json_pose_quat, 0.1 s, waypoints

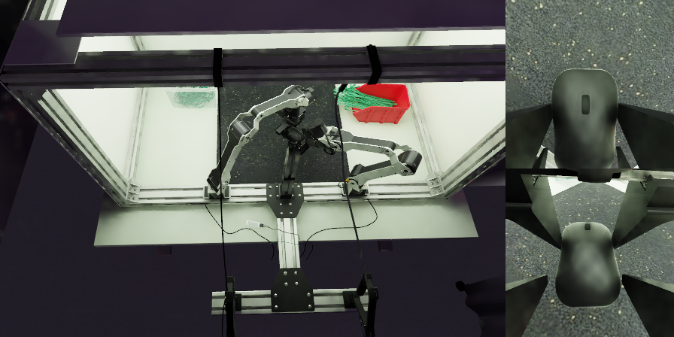R 196 -58 141, 51 49 -71, 69 -72 1, 79. L 237 -22 138, 0 0 -100, 70 -72 0, 64. Camera -579 154 1389, 46 -1 -89, -2 -100 0
{"right": {"position": [0.196, -0.058, 0.141], "rotation": [0.141, -0.856, -0.346, -0.356], "gripper": 0.079}, "left": {"position": [0.237, -0.022, 0.138], "rotation": [0.000, 0.926, 0.376, 0.000], "gripper": 0.064}}

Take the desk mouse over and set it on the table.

{"right": {"position": [0.204, -0.050, 0.140], "rotation": [0.142, -0.855, -0.347, -0.358], "gripper": 0.078}, "left": {"position": [0.236, -0.021, 0.138], "rotation": [0.001, 0.926, 0.377, 0.000], "gripper": 0.023}}
